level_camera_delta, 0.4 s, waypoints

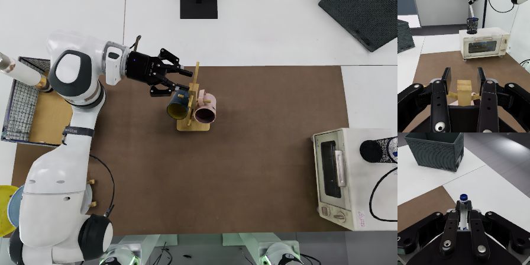R 660 478 45, 45 56 69, 84 0 -55, 14. L -28 510 229, 96 21 -19, -19 -1 -98, 41. Camera 882, 1 99 15, 100 -1 0

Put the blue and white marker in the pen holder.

R492548500501497499487 L500500500500500500499
